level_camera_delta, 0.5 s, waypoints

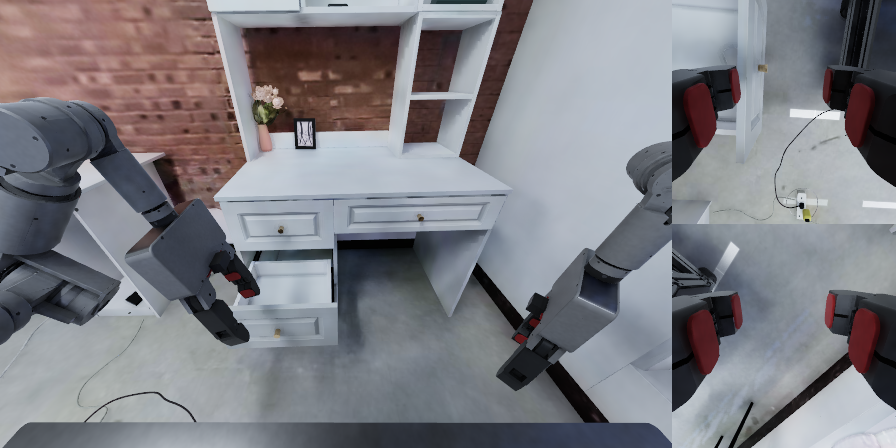R 427 557 256, -2 100 1, 74 1 67, 106. L -229 486 331, 26 97 1, 5 0 -100, 106. Base. Camera 317, 0 56 83, 100 1 0

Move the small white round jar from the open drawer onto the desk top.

R500500500500500500500 L500500500500500500500 B524492498
